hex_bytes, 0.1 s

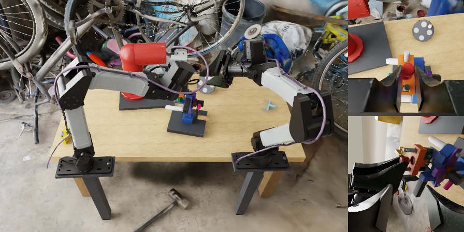R 126 720 825, -82 38 43, 48 86 16, 55. L 32 749 836, 20 33 92, 98 -7 -19, 20. Camera 1402, 0 75 66, 100 0 0

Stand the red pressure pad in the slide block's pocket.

8008008008008008005E27E680280A8097FB829FFF
